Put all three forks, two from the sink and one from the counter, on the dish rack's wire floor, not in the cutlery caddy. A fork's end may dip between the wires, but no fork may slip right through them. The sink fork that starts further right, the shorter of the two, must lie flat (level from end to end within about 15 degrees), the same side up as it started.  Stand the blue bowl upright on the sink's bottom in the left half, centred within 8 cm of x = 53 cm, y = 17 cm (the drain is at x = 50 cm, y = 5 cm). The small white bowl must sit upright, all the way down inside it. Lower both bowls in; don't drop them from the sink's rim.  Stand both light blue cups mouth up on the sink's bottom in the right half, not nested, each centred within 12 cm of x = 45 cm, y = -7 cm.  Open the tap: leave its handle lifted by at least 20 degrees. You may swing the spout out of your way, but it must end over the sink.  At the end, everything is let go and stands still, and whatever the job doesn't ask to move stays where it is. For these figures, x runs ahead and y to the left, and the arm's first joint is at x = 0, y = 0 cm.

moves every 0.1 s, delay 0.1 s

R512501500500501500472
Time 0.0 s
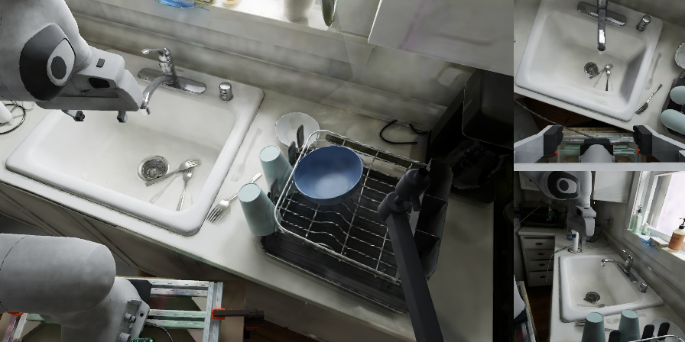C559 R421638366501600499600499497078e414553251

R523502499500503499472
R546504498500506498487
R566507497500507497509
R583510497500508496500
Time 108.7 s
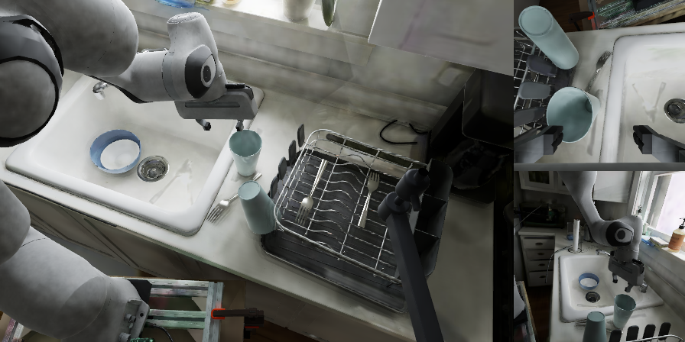C559 R482673387517597485406521526078e431552311

R506498498513509505500
R504498500508505503500
R504498500505503502500
R504498501503501502500
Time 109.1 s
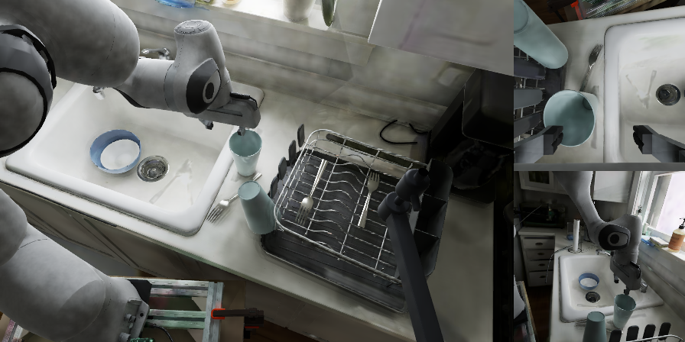C559 R482673386514599493407515534078e431551308

R504498501
R504498501
R505498501
R504498501
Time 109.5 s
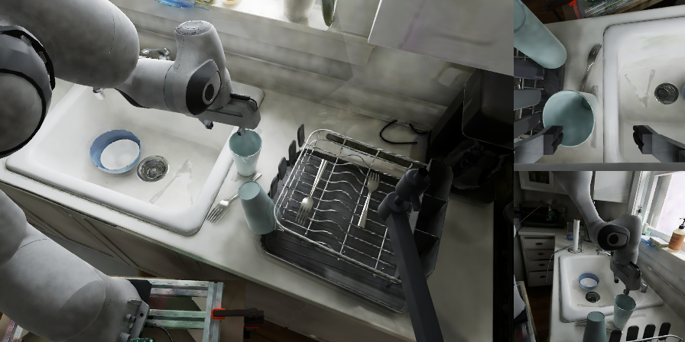C559 R483673386513599494407514535078e431551308

R503499501
hold
R499500502
R498500502
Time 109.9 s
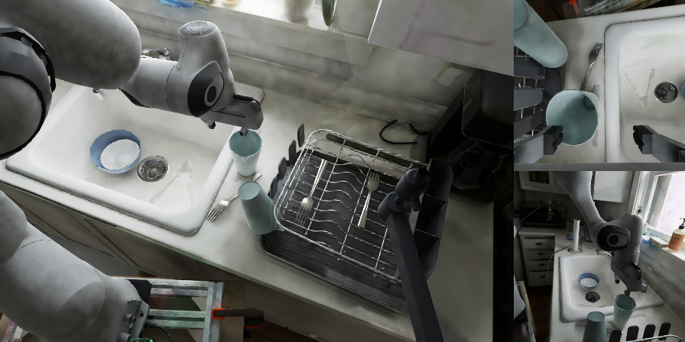C559 R484673386512599495407513535078e431551308

hold
hold
hold
hold
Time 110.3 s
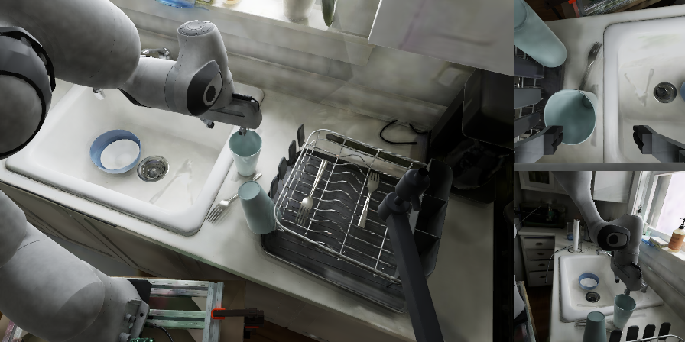C559 R483673386512599495407513535078e431551308

hold
R502509499500501500460
R504517497500501500460
R505525496500501500469
R505533496499500500491
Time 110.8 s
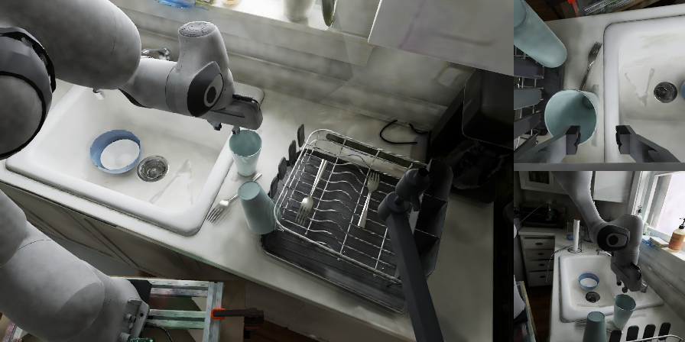C559 R484674386512599496407513536023e432551308

R506537498499500500507
R506539499
R507535500
R507531500
